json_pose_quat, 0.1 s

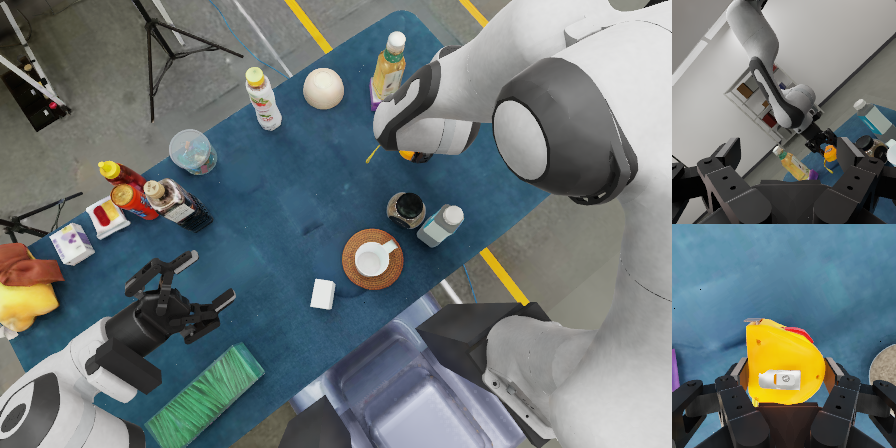R 491 -391 85, -1 5 -100, -89 45 3, 64. L 419 122 401, 4 -100 1, -71 -3 -70, 85. Camera 276 -6 985, 17 -12 -98, -57 -82 0
{"right": {"position": [0.491, -0.391, 0.085], "rotation": [0.011, -0.522, 0.853, 0.025], "gripper": 0.064}, "left": {"position": [0.419, 0.122, 0.401], "rotation": [0.261, 0.283, -0.646, 0.659], "gripper": 0.085}}

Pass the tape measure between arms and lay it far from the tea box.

{"right": {"position": [0.495, -0.401, 0.068], "rotation": [-0.002, -0.518, 0.855, 0.002], "gripper": 0.024}}
